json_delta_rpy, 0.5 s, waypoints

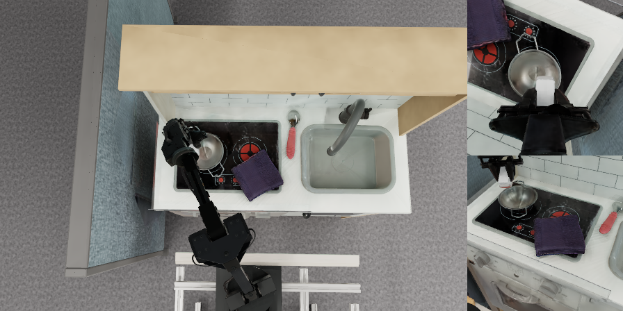R 331 158 146, 3 -11 -99, -40 91 -11, 26. Camera 127 38 1120, 19 1 -98, 4 -100 -1

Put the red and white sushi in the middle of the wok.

{"arm": {"position": {"x": -3.4, "y": -28.6, "z": -26.9}, "rotation": {"roll": -3.0, "pitch": 21.5, "yaw": -0.2}, "grip": 0.00}}
